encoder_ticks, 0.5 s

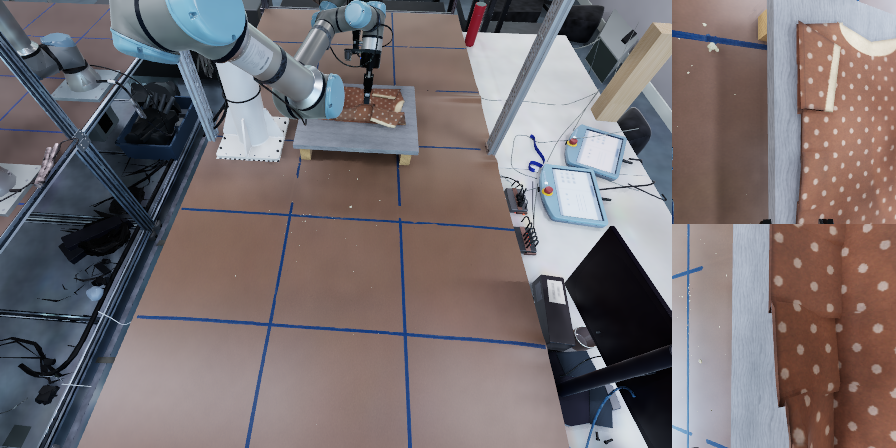R joints 28 -11 60 -131 97 -116, 457 26 189, -4 -56 -83, 1 83 -56, 12. L joints -53 -92 -111 -135 -140 -72, 404 331 227, -1 -50 -86, -2 -86 50, 36. Camera 418 -1121 1002, -4 57 -82, 100 7 0
2364,1929,2731,558,3152,723,12,1443,1005,780,516,450,1234,36

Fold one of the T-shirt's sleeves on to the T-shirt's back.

2354,1977,2635,593,3145,731,0,1443,1005,780,515,450,1233,37
